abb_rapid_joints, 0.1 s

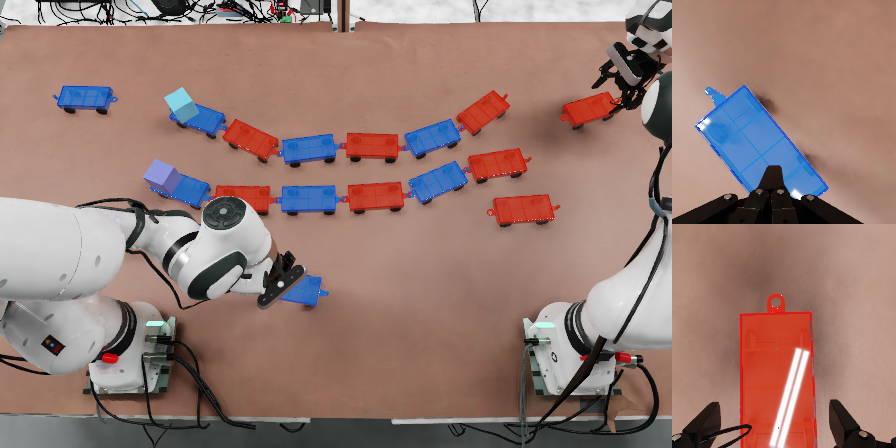R joints -2 45 -25 -87 30 118 -145, 635 -733 71, -7 20 -98, 95 31 -1, 88. L joints -37 -6 -39 -162 -34 158 96, 105 165 92, -13 -11 -99, -64 77 0, 0. Camera -93 17 1041, 34 1 -94, 0 -100 -1
T_ROB_R: MoveAbsJ [-1.7,45.1,-24.5,-87.0,29.9,117.8,-145.3], vmax, fine, tool0;
T_ROB_R: g_MoveTo 88.5;
T_ROB_L: MoveAbsJ [-37.2,-6.1,-38.8,-162.2,-34.4,158.2,95.9], vmax, fine, tool0;
T_ROB_L: g_MoveTo 0.0;

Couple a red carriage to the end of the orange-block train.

T_ROB_R: MoveAbsJ [-2.0,46.1,-24.4,-85.5,29.9,117.3,-145.2], vmax, fine, tool0;
T_ROB_R: g_MoveTo 89.2;
T_ROB_L: MoveAbsJ [-37.0,-6.2,-38.8,-162.3,-34.3,158.3,95.9], vmax, fine, tool0;
T_ROB_L: g_MoveTo 0.4;
